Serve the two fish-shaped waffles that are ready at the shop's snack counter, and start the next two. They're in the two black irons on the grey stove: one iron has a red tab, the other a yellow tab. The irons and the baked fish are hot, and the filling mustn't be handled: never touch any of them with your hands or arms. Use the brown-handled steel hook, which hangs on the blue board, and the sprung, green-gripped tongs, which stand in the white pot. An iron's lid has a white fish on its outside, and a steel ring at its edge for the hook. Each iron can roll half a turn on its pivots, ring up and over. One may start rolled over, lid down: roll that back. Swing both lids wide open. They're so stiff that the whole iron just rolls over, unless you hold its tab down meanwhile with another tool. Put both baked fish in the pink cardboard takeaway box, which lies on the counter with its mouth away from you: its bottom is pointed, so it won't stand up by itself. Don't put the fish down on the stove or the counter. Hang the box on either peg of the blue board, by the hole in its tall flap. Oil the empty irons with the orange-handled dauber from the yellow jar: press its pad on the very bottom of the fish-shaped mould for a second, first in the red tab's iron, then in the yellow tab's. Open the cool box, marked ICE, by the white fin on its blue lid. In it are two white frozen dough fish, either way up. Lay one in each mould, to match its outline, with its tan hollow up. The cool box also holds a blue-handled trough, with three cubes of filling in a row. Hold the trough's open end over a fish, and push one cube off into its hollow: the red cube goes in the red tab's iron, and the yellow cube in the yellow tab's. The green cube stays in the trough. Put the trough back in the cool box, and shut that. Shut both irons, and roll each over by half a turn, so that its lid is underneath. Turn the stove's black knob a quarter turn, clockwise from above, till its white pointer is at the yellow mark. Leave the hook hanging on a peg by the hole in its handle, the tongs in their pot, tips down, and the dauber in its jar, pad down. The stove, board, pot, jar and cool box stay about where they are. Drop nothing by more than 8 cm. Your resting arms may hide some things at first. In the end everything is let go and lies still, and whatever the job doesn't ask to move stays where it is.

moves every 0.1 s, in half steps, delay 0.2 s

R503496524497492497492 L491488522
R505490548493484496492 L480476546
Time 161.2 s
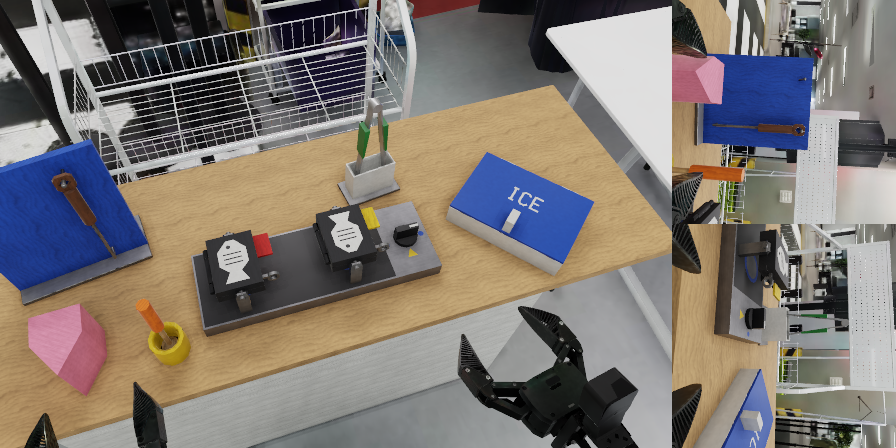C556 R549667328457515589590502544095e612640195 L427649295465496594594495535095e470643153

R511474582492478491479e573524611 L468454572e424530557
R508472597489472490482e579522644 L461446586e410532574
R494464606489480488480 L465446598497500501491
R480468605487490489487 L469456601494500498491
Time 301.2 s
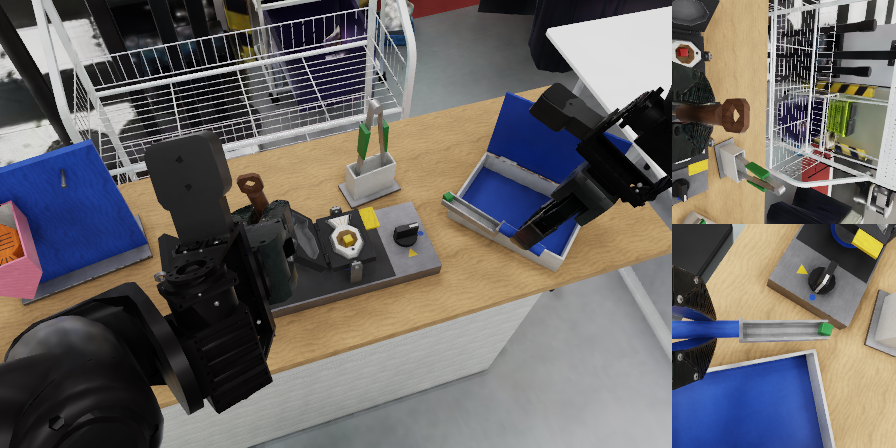C556 R567662355467594508566516574015e632581293 L479617335500557582597481513016e412557233

R558512553498488499490
R547508541498492499490
R524502523
R510500509
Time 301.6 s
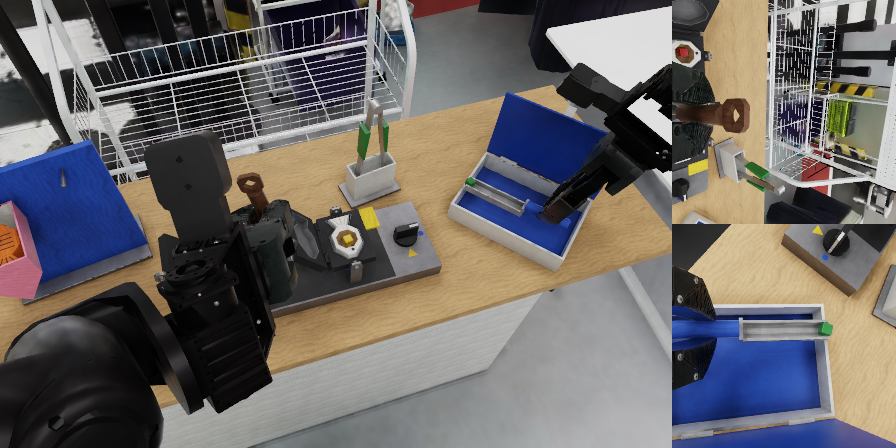C556 R580664367466594504557517581015e629580295 L479617335500557582597481513016e412557233

hold
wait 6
R504508499 L500502506
R509516497501500503490 L498502512502500501490
R509532497 L499504516
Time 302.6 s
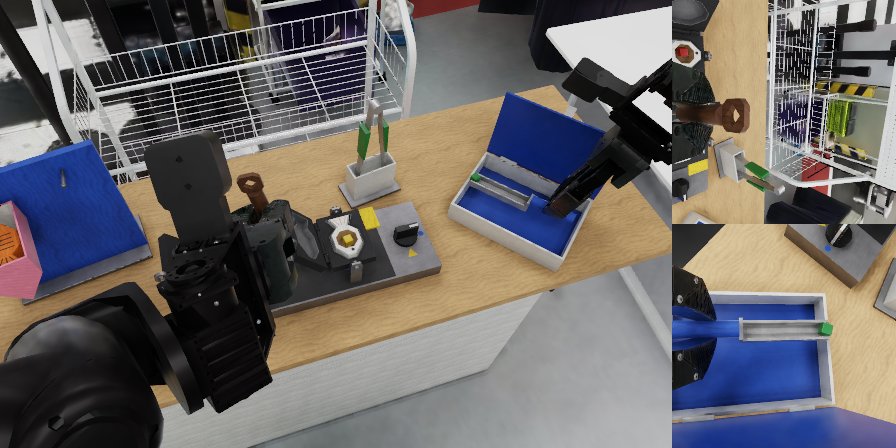C556 R581664369466594504557517581015e629581295 L478617336500556583597481513016e412557233

R506540496 L499504521
R499540496 L497504522
R501538496 L497504522
R501532498 L523492520
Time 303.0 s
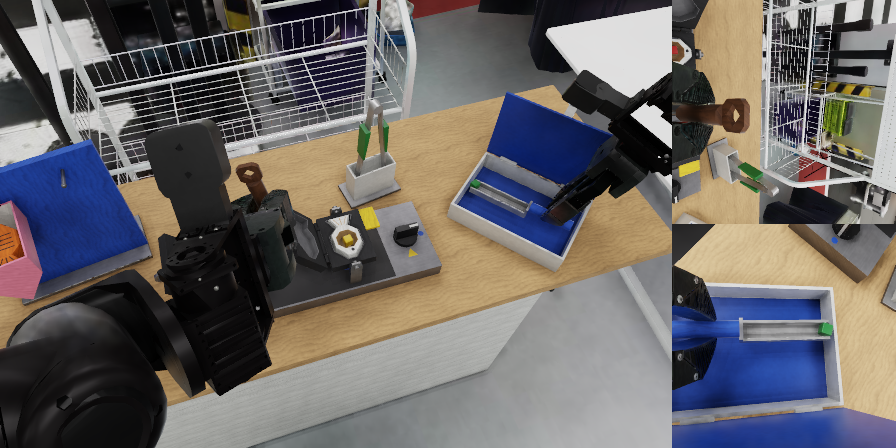C556 R583671368465594505557517581015e629583295 L478617340500556583597481513016e414556235

R503524499 L549478518
R501512498499500502516 L567478520
R501506498499500502516 L573486522
R503502499500502500514 L551498513
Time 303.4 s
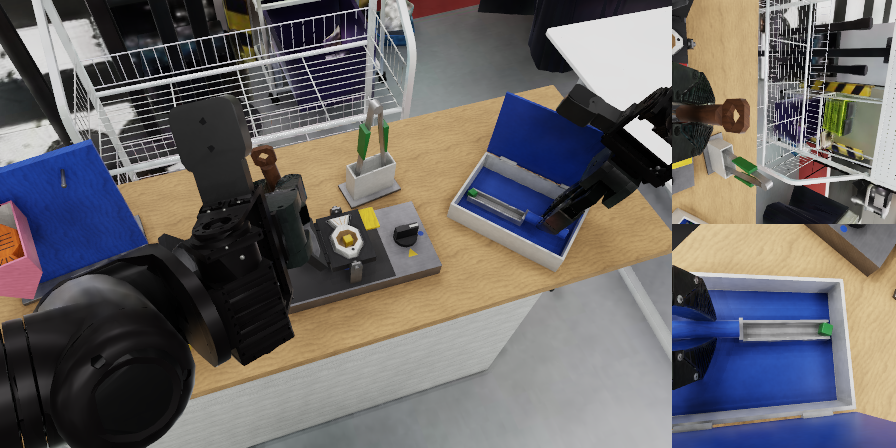C556 R582675368465593505556517581015e629584295 L485614344499556583597481513016e418554241

R503502499498502499507 L549510512
L559518518
L549518512
R509480497 L541528509
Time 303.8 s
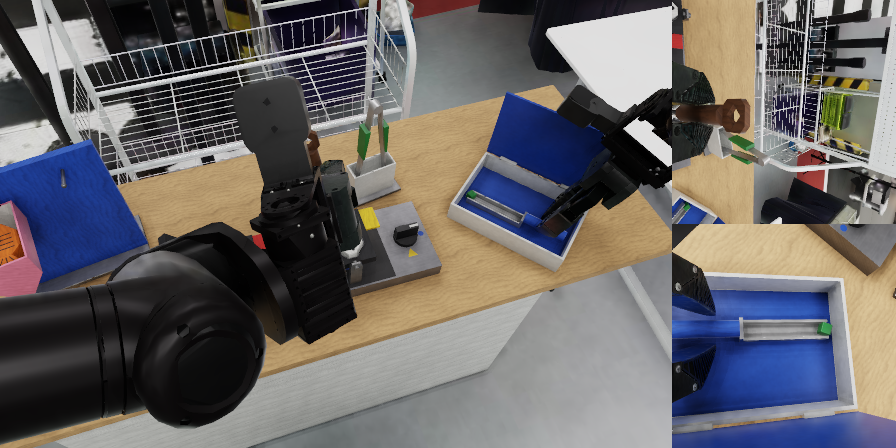C556 R582675368464593504557518580030e629584295 L497614347500555583597481513016e426554249

R516456497 L548540514
R510460501 L541536509
R506454500504500501500 L527536507
R509440499 L525542508
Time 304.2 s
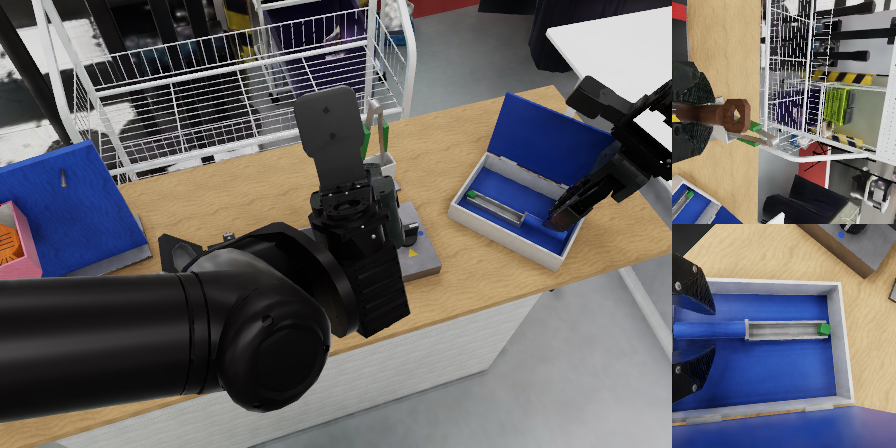C556 R584670368465593504557518580030e630582294 L504619349500556583597481513016e433556256

R507440504504502499500 L524546504
R501440504506502500500 L515538501
R501432503506502502500 L510536501e507534517
R500422506508502503500 L508538501e505538516
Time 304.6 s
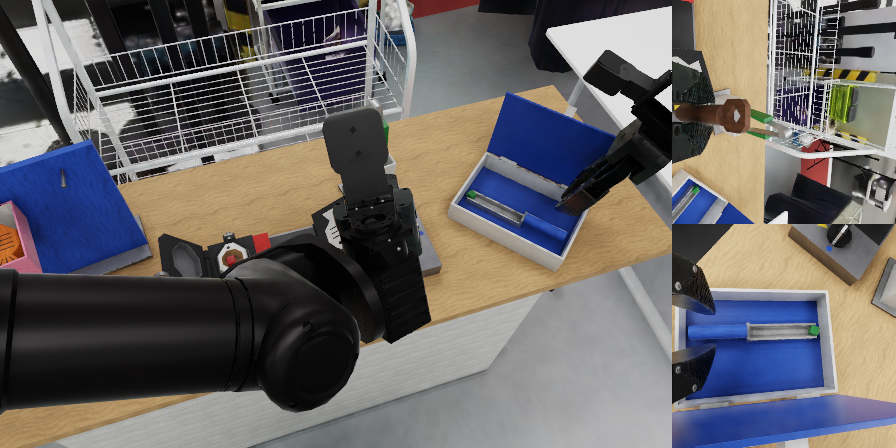C556 R586658368465593507558516580030e633578292 L509626351500555583597481513016e438560261

R500448506 L507530498
R504450508504502501500 L505524497
R507440511504504501500 L503528497
R506436515508504503500 L503530497
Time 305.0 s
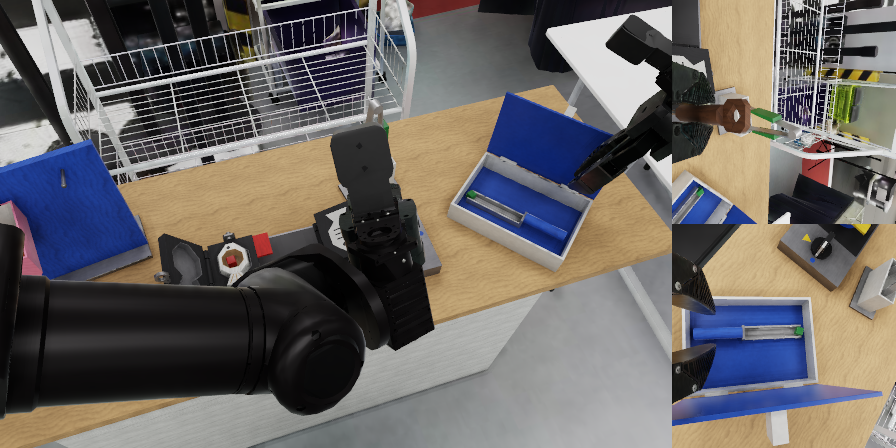C556 R587646369464593510559514579030e634575290 L510631352500555583597480513016e438565264

R515446530508504503488 L501530496
R528454543506504500488 L501530498e498530506
R522470537504504499491 L501524498e496530505
R524482542504504501486 L499516497
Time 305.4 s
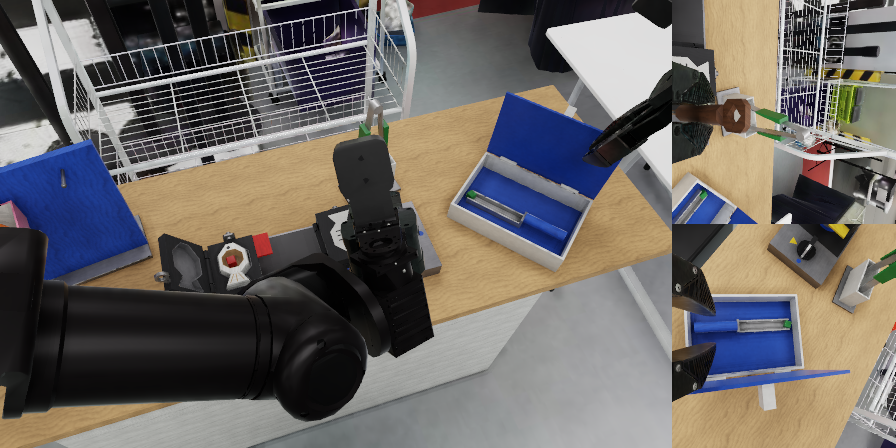C556 R590635375463592515561511579022e633572290 L511635352500555584597481512016e439567265

R535488554506504502488 L499512496
R535492552506504502491 L499512496
R532514549509506503490 L499500496
R533532553514510503493 L500490494
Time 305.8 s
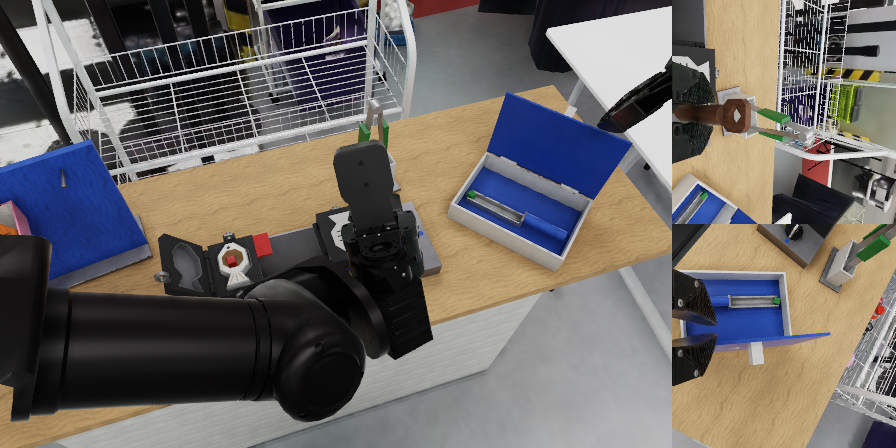C556 R595631384462591520562509578007e630571293 L511636352500555584597480513016e438570265

R525526532508508501500 L499490496e492508497
R514530521509508503500 L495472496e486500491
R508540526517510506500 L489458496
R502542501511508504500 L475448494
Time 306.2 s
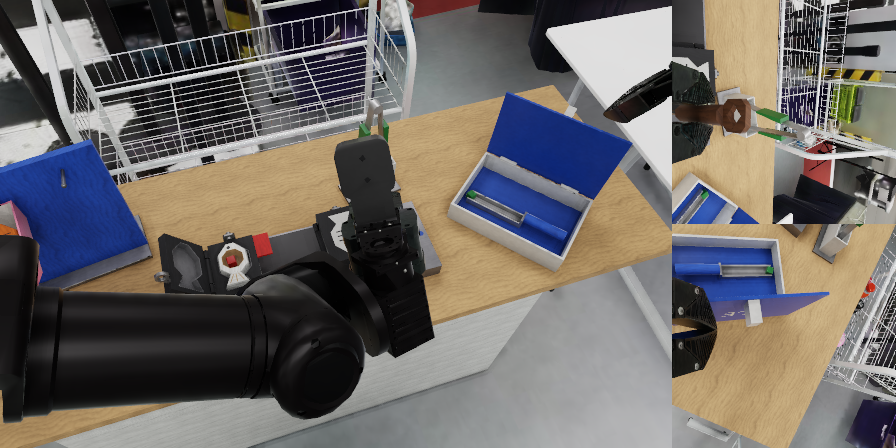C556 R599636393462588530566503575000e631574293 L510634351500556583597481513016e436568263

R482524477506502502500 L463452490
R464508456 L458470486
R458506442 L458482486
R463504448 L466492487
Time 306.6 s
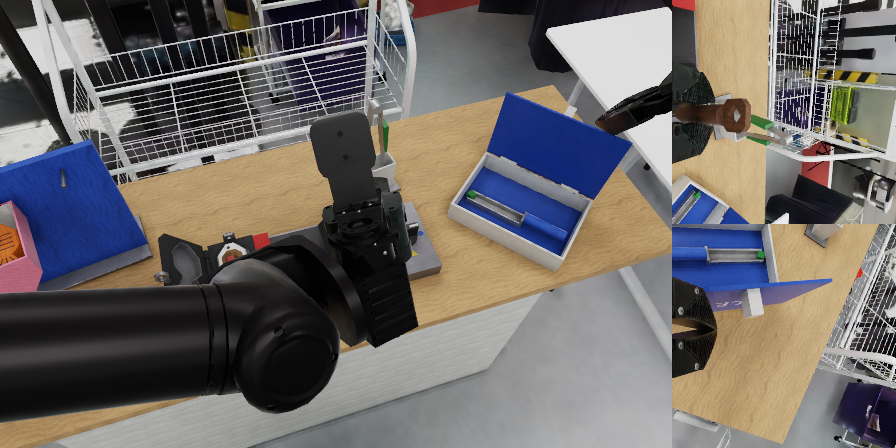C556 R598641390462585537570500572000e636577288 L504624350500556583597481513016e431565258

R464510450 L466502487
R461518445 L463510486
R463522446 L462512487
R465528448 L466520487
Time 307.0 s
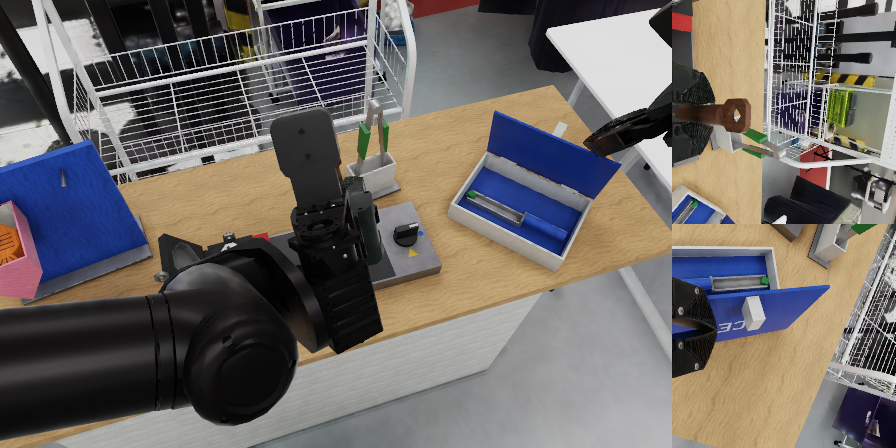C556 R590643380462585537570500572000e641578283 L497623347500555583597480513016e425564253

R466538449 L470528488
R470538452 L470532488
R473546455 L478536491
R474556458 L484538492
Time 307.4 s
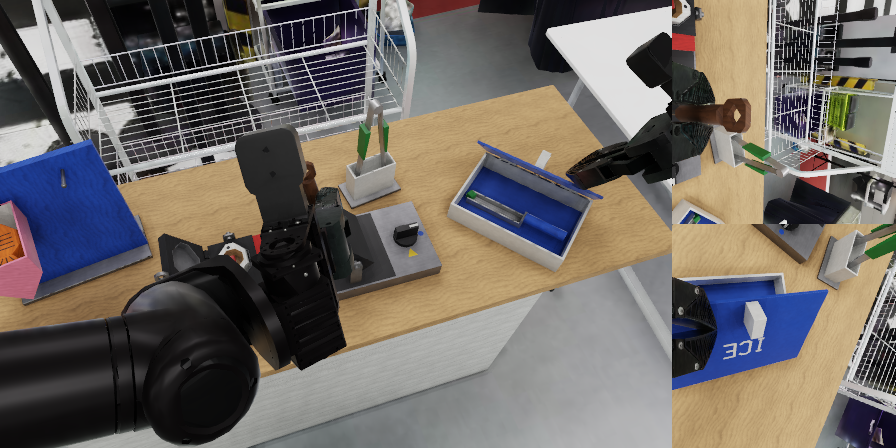C556 R584650370462585537569500572000e645580279 L490627346500555583597481513016e420566249

R479556461 L488538492
R483552469 L492534493
R485554476 L496532494
R490554478 L499522496
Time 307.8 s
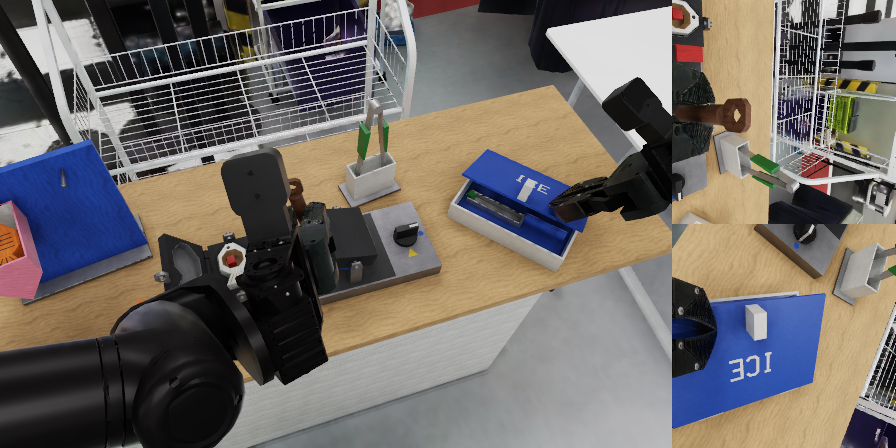C556 R580659364462585537569499572000e646582276 L488632345500555583597481513016e419569248

R493548483 L501512496
R497538491 L501504490
R499534491 L502504482
R499518496 L502502469
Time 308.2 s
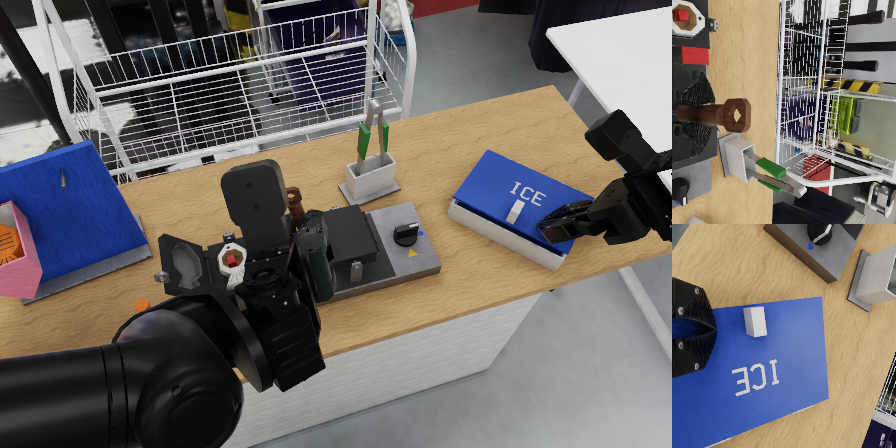C556 R578668361462585537569500572000e646584276 L487635344500556583597481513016e418570248

R501508498 L501500460
R501488496 L484492467499498502490
R501470496 L465484478
R498464499 L447474480499498504490
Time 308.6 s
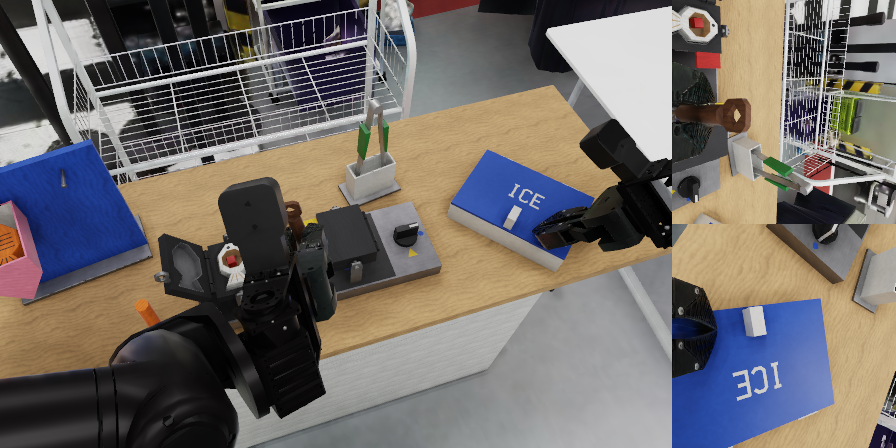C556 R578670361462585536569500572000e646584276 L486634338499556583597481513016e415569244

R497470501 L440472478
R499476497 L439470480501498504490
R498484499 L439472480
R498494499 L440470478
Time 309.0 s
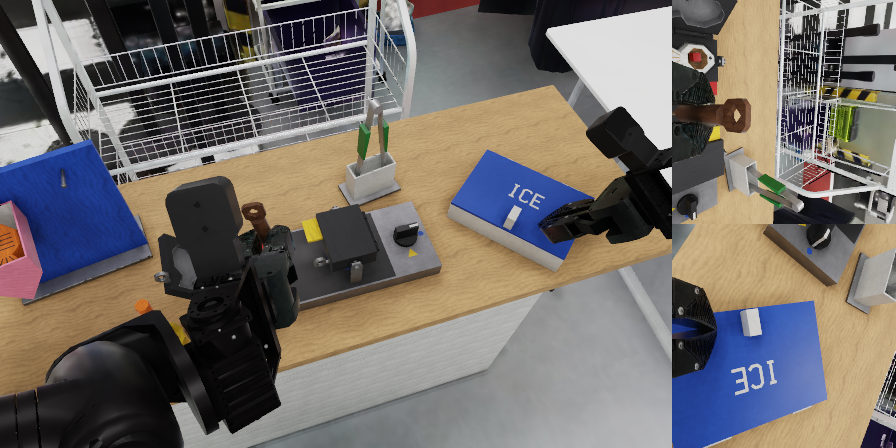C556 R578664361462585536569500572000e647583276 L476629335497556583597483515016e410567235

L437470479499498504490
L458480486
L463480486
L447476480499498502490
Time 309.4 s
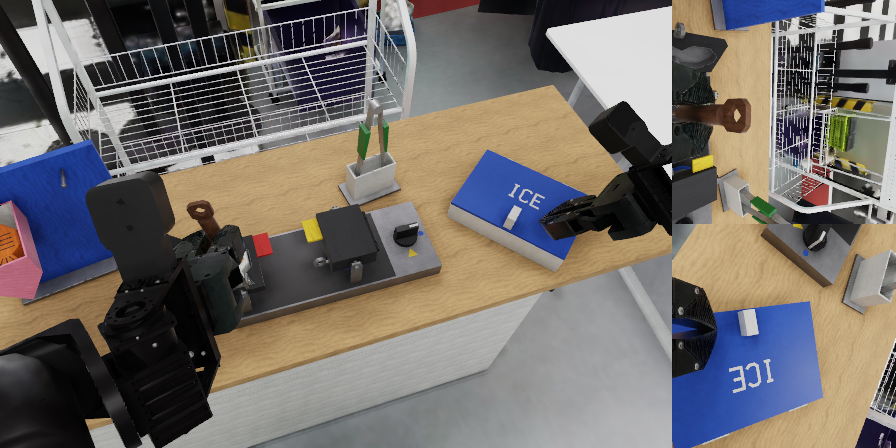C556 R578663361462585537569500572000e647583276 L463622331494556583598486516016e404566220

L439470482499496504490
L462480487
L465486491
L462492487499500502490
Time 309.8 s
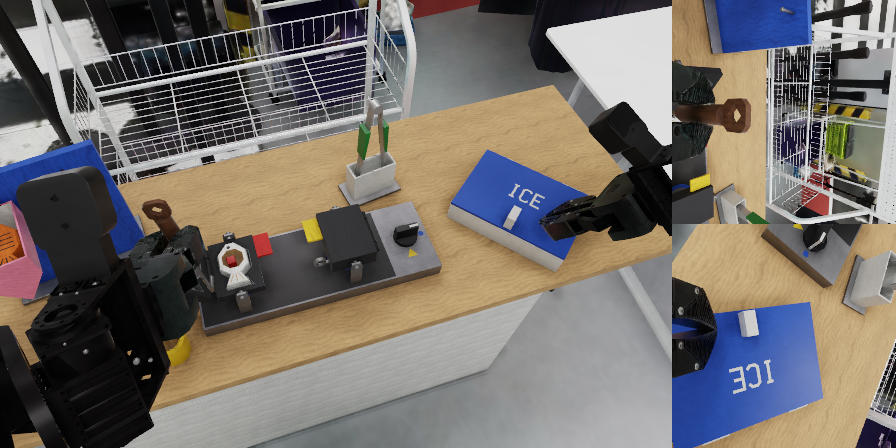C556 R578663361462585537569500572000e647583276 L453618327493557582598487518016e402568210

L461492489
L469494492
L482498496
L486504497501498503490
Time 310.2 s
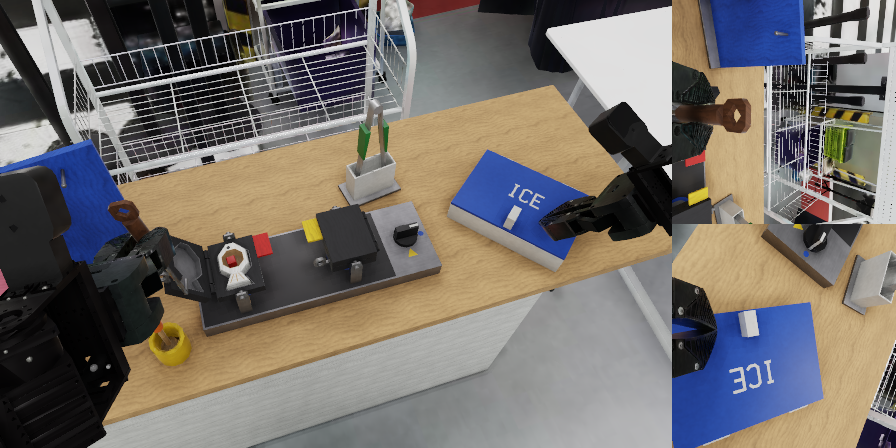C556 R578663361462585536569500572000e647583276 L447616325492557582598488517016e400570204

L487506496
L485510493
L487508494
L487506496
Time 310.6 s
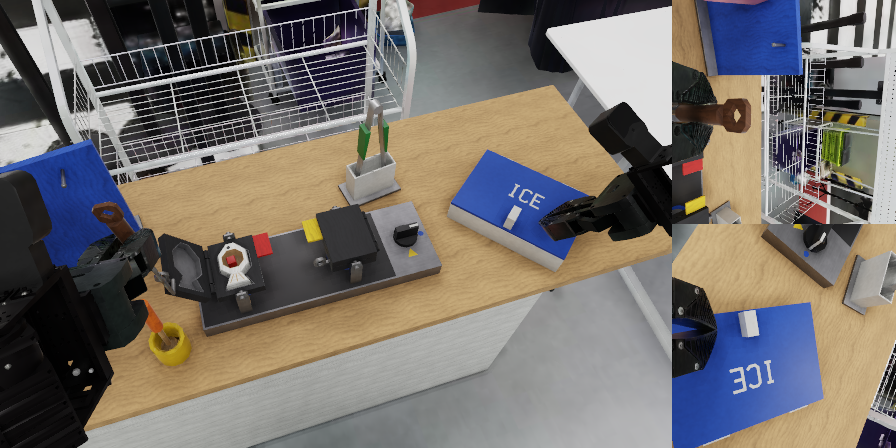C556 R578663361462585536569500572000e647583276 L444616325491556582598489518016e400571202

L485506495
L487506496
L494504498
hold
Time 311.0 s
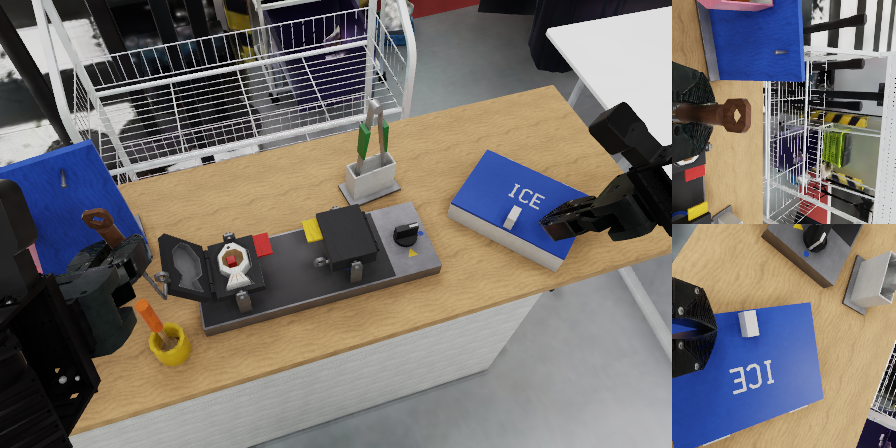C556 R578663361462585536569500572000e647583276 L441617323491556582598489518016e400573200

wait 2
R477494501499486497514 L496502505501500503490
R451488501497472495510 L494504511
R420478507497456491523 L496504518
R407476507496448488517 L495504522
